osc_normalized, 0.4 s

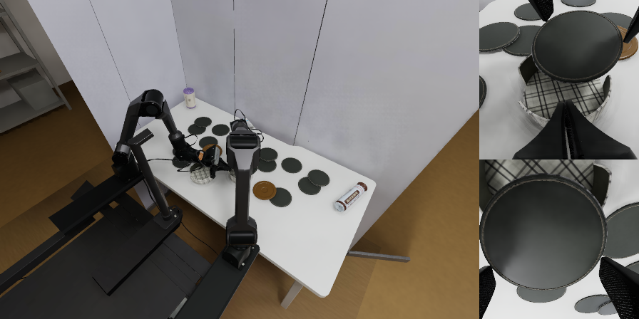R 317 -132 81, 2 -28 -96, 100 8 0, 96. L 279 -32 48, 49 -72 -49, -82 -57 0, 0. Camera -265 -489 890, 54 39 -74, 59 -81 0

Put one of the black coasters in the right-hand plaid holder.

[-0.005, 0.116, -0.113, -0.072, -0.006, 0.010, -0.61, -0.008, 0.000, 0.014, 0.027, 0.024, 0.010, 1.00]
